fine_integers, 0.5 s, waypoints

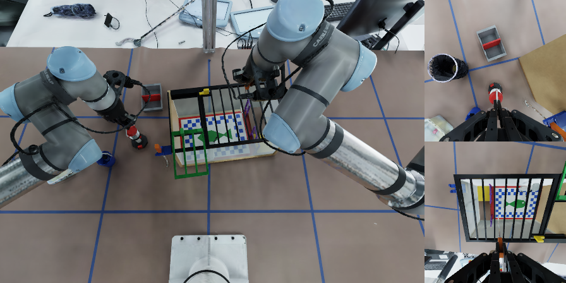R 576 -135 283, 31 4 -95, -12 99 0, 12. L 491 284 152, 0 0 -100, -27 -96 0, 5. Camera 186 -8 796, 35 -2 -94, -1 -100 1
57591,-13536,28301,-1717,28239,298,1220,49120,28407,15226,-31101,4230,33,478

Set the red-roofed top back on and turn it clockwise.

57590,-13506,28283,-1796,28196,253,0,48920,28410,11626,-31055,4546,36,3
